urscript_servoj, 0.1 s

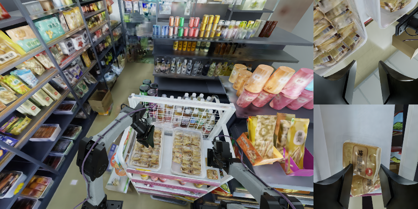R joints 0 74 32 -19 6 4, 255 -324 49, 48 -9 -87, -11 -99 5, 45. L joints -22 112 101 -74 38 -6, 284 76 198, -18 -60 -78, -25 -74 62, 39. Camera -41 31 869, 70 2 -72, 4 -100 1
servoj([0.0033, 1.2906, 0.5503, -0.3271, 0.0988, 0.0781]) # right
rq_move(124) # right
servoj([-0.3923, 1.9494, 1.7581, -1.2914, 0.6675, -0.1036]) # left
rq_move(140) # left

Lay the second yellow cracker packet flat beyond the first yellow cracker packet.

servoj([0.0245, 1.2586, 0.5531, -0.3737, 0.1005, 0.0719]) # right
rq_move(107) # right
rq_move(138) # left
